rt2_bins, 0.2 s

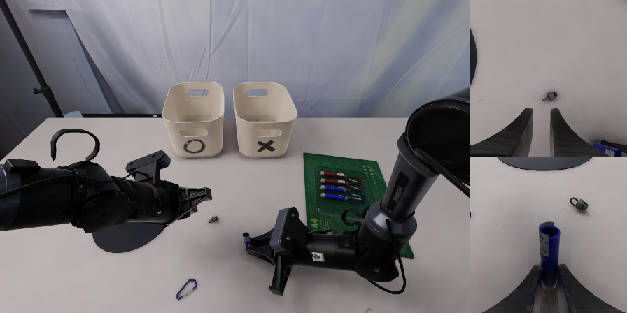R 218 -41 23, 30 81 -50, 94 -35 -1, 12. L 264 97 99, 48 -33 -81, 3 -92 39, 14. Camera -9 1 493, 74 -1 -68, -1 -100 0

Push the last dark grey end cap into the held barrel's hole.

0 128 129 128 128 128 128 255 128 127 124 136 114 103 220
